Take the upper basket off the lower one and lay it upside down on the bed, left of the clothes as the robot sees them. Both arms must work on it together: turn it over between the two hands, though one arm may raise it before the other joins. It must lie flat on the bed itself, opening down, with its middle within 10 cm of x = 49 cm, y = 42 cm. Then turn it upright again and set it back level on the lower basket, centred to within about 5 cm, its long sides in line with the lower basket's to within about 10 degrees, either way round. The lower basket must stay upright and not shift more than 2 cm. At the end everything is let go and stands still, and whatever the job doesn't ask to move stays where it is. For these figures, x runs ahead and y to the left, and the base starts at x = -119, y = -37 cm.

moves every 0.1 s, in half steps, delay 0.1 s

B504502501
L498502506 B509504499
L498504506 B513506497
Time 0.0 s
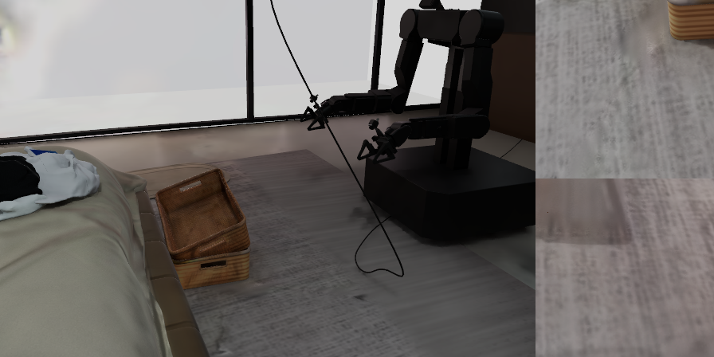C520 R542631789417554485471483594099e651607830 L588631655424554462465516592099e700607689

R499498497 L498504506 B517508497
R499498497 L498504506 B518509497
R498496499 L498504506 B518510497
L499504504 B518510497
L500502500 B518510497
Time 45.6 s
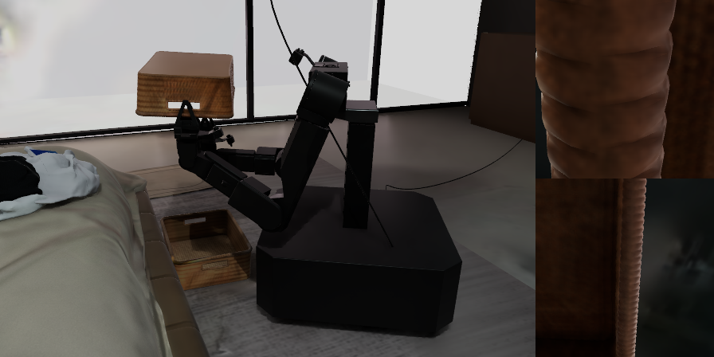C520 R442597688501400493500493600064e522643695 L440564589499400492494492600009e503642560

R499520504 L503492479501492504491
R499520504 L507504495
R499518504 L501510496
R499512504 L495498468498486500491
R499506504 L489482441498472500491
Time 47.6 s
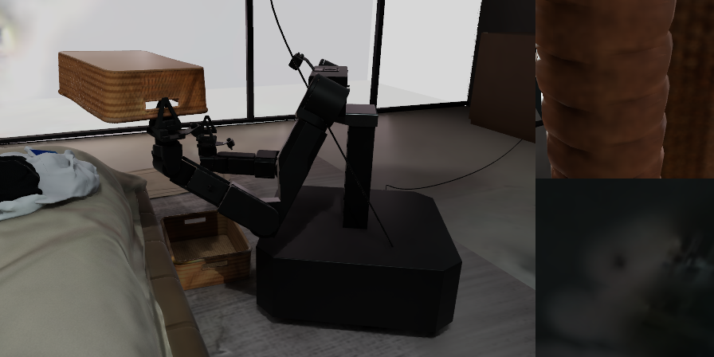C520 R442600689500400493501493600064e522646695 L435555548504400497435496576009e499637543

L484492444500476498491
L484488436500474498491
L482488436497472496491
L484490444497476496491
L484490436499474496491
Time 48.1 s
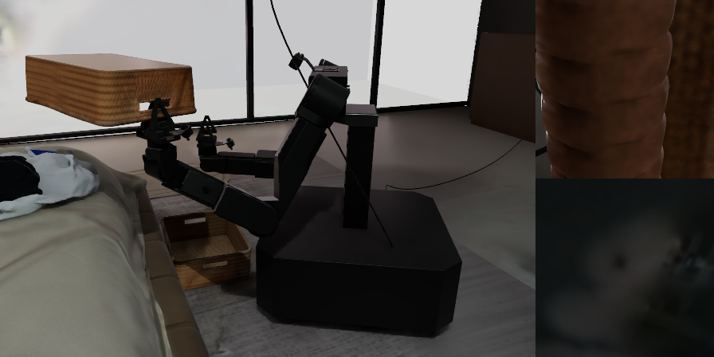C520 R442600689500400493501493600064e522646695 L432553534502400498421497561009e497634538

L484490434497470496491
L488492443500476498491
L488488435500474498491
L486488433499470496491
L486488444499476496491
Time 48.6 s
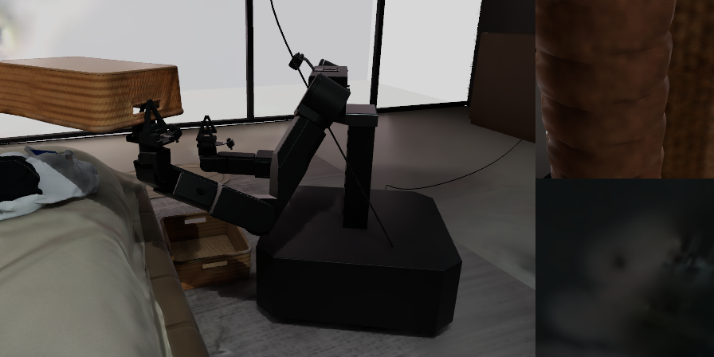C520 R442600689500400493501493600064e522646695 L430551521501400500409499542009e495630533

L488488431499474496491
L488488431497470496491
L489490441499476496491
L492488432502474498491
L488488433497468496491
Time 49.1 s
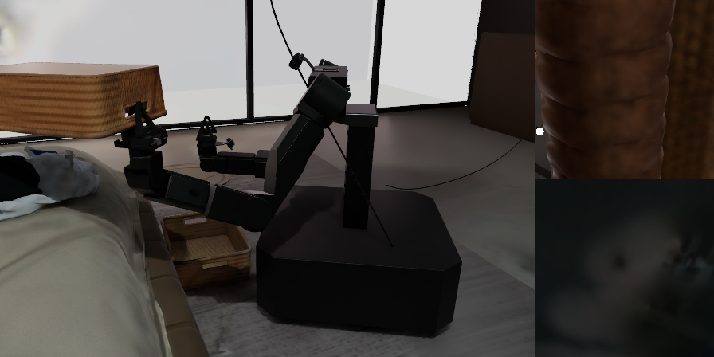C520 R442600688500400493500493600064e522646695 L428550511499400500404501526009e493625529

L489488441499476496491
L494488430501474496491
L492490430499470496491
L485488413501464494491
L490486406501460494491
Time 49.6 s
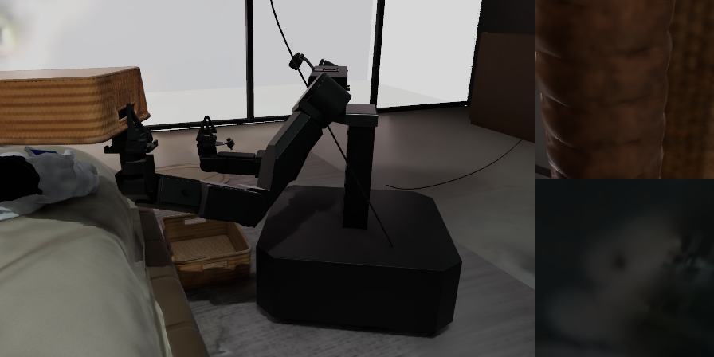C520 R442600689500400493501493600064e522646695 L424549497495400500400505503009e489619525

L491488410503462491491
L487492415502464490491
L489498423504466485491
L491500428506470483491
L501502449502480488491
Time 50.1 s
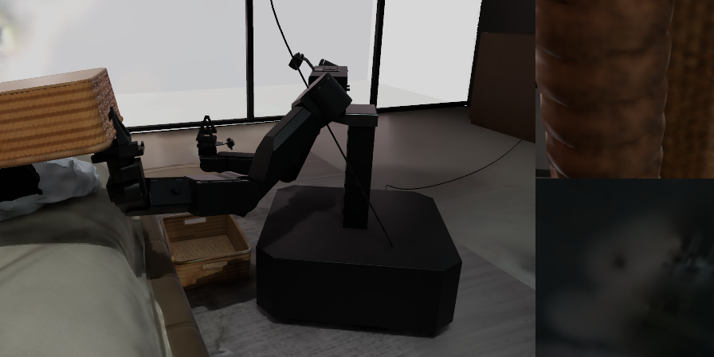C520 R442600689500400493501493600064e522646695 L421549481486401495404515476009e487610520

L501502464502484488491
L502500471502484486491
L504504471500484486491
L507502479496490488491
L506496485499492492491
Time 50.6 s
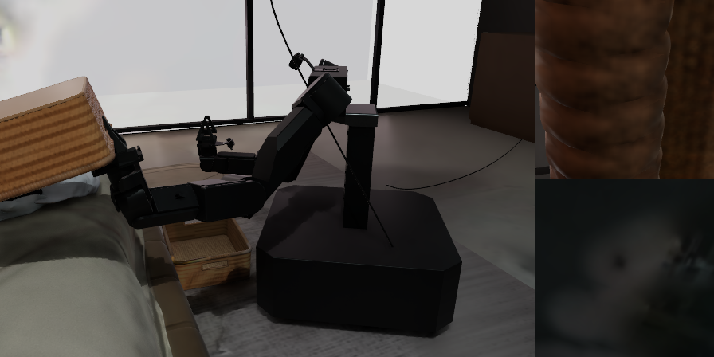C520 R442600688500400493500493600064e522646695 L420551474476404489409526468009e491610516

L508500485499490490491
L510498488498490488491
L514492488497490490491
L521486489495492495491
L521478491496494501491
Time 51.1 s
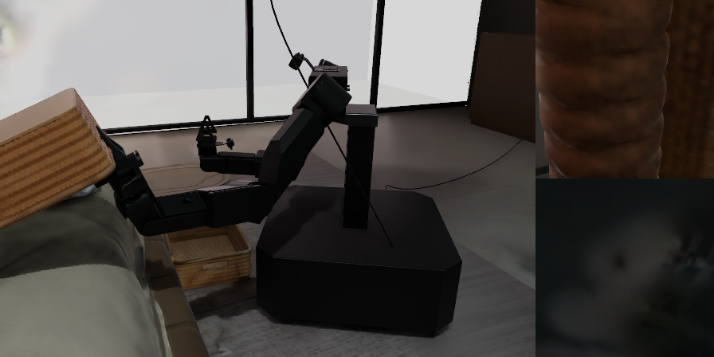C520 R442600688500400493500493600064e522646695 L417556471465408483415539465009e495612514

L522476497492496503491
L518478499492496503491
L518480497494496503491
L518480497494496503491
L518478497493496505491
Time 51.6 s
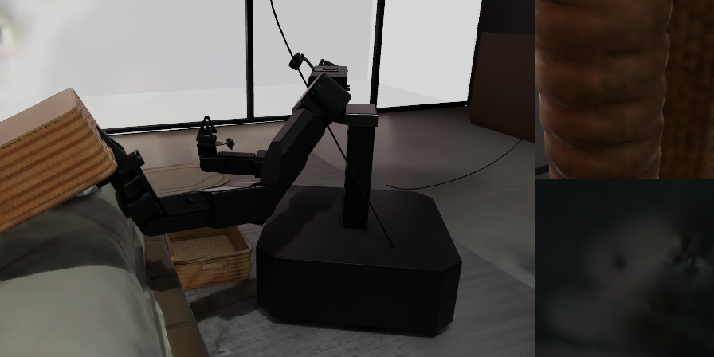C520 R442600688500400493500493600064e522646695 L419555471466408483415538463009e496612513

L514482496495496505491
L507490495
L500496498
L498498502
hold
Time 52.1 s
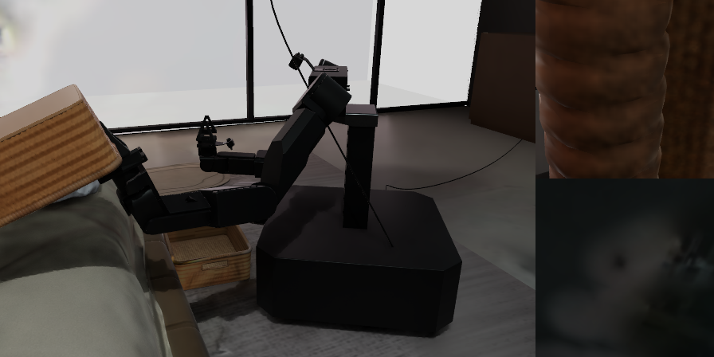C520 R442600688500400493500493600064e522646695 L420553470467407484415537462009e496611513

hold
hold
hold
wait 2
L494510499501502496491
L490518498503502493491
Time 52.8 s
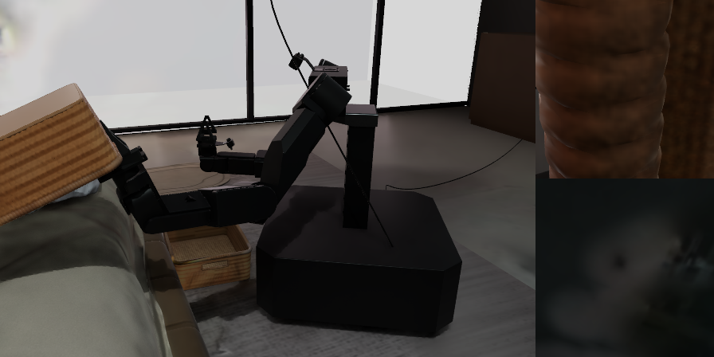C520 R442600688500400493500493600064e522646695 L420553470467407484415536462009e497611513

L488526498503500492491
L486532500502500490491
L482540501504502487491
L482542499504502487491
L497544508501502492514
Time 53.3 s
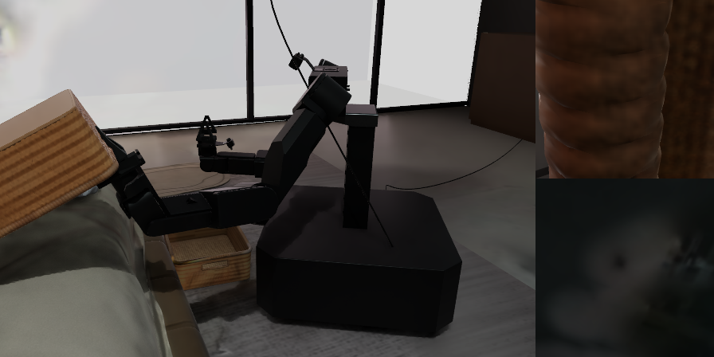C520 R442600688500400493500493600064e522646695 L418556469462409481417542463009e498613513

L512546512501500494509
L518548513501500496517
L512560514501502492509
L507566509504502489517
L507570507508502485512
